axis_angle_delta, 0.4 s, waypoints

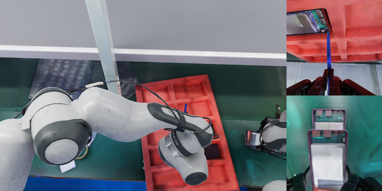R 361 -485 44, 2 14 -99, -99 15 0, 65. L 433 -167 109, 85 0 -53, -2 100 -2, 8. Camera -27 -21 1130, 47 3 -88, 5 -100 -1

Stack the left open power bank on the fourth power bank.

right position: -0.4 -2.7 -0.6; rotation: 0.13 0.00 -0.99 0.4; gripper: 4.4
left position: 0.0 -0.2 -1.0; rotation: 0.01 0.74 -0.68 0.7; gripper: 0.0
